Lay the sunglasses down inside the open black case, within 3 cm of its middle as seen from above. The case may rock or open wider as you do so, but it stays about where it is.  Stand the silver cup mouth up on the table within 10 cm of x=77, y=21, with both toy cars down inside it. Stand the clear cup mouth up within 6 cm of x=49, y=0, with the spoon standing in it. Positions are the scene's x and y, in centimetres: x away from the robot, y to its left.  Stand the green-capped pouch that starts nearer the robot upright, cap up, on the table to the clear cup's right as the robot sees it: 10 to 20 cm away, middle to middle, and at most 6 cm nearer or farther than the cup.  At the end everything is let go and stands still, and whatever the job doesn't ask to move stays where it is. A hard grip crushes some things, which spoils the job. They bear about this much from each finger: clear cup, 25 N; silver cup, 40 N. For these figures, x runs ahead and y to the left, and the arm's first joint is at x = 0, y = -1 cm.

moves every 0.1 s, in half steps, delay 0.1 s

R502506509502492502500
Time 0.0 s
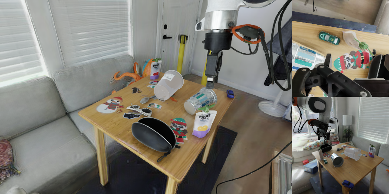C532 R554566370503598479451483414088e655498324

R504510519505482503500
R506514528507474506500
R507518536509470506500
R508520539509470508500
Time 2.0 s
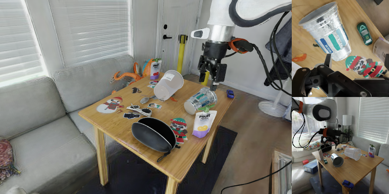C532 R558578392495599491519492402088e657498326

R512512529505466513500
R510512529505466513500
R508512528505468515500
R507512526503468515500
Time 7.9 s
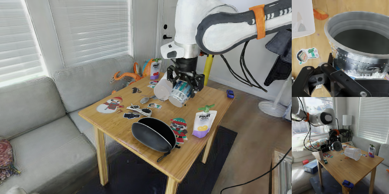C532 R536586394511598515579501439080e636500334

R441464508528494475490
R439470510527494477490
R435476509529494477490
R433478508529494477490
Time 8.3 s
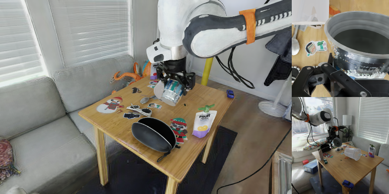C532 R527584393518594528584500446080e627502334

R431478508531496480490
R429478506533496480490
R429478508532496482490
R431478508532496482490
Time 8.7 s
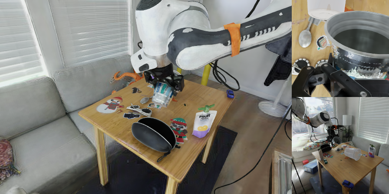C532 R517584391523588541588499453080e617506334

R431476508532496484490
R431476508532496484490
R429476508533496487490
R429476506533496489490
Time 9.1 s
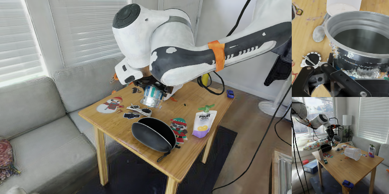C532 R507583389525581554592498460080e608511333

R429482506535496489490
R429484506535496489490
R431490506535496491490
R433496507535496491490
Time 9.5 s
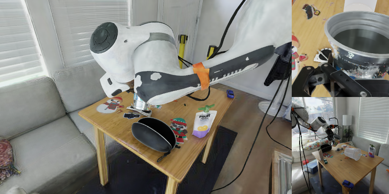C532 R497584388524571566595498468080e599518331

R435500507534496493490
R437502507536496493490
R437502507536496495490
R439500510537498498490
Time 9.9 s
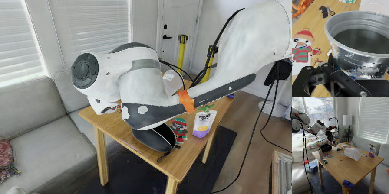C532 R488589386521560577597496476080e591525328

R437500507537498498490
R437500507537496500490
R435502507539496500490
R435502507538496502490
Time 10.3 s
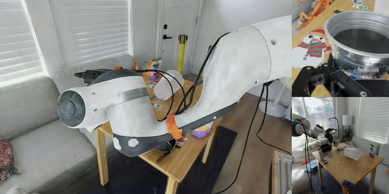C532 R479593385517548586598496483080e584534324

R441498508536496503490
R449494508532498505490
R465486511523502507490
R481478514517506508490
